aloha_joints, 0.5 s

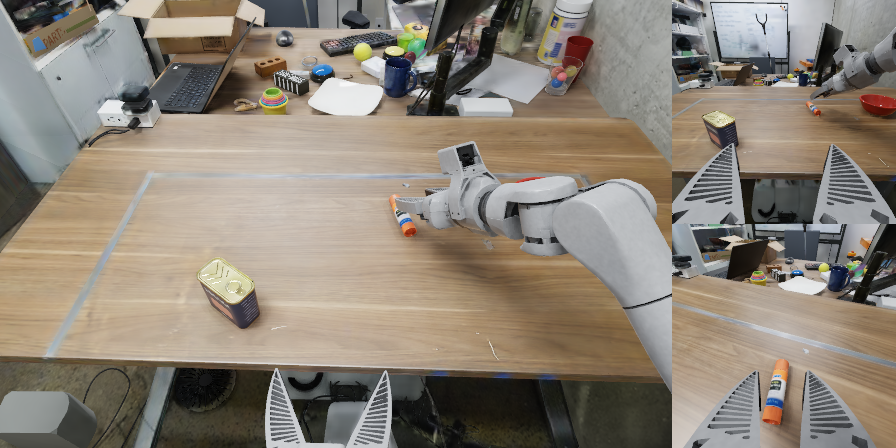R joints -18 13 -24 -80 9 -62 -9, 731 107 79, 73 31 -62, 39 -92 0, 59. L joints 126 -14 -7 -163 2 17 -17, 340 260 143, 93 -1 -37, -1 -100 0, 119. Camera 145 244 632, 68 2 -73, 2 -100 -1
[2.197, -0.245, -0.128, -2.848, 0.037, 0.304, -0.290, 0.99, -0.307, 0.222, -0.414, -1.391, 0.152, -1.081, -0.157, 0.49]

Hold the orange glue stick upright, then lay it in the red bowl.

[2.206, -0.170, -0.141, -2.849, -0.019, 0.307, -0.220, 0.99, -0.254, 0.217, -0.464, -1.154, 0.210, -0.883, -0.166, 0.49]
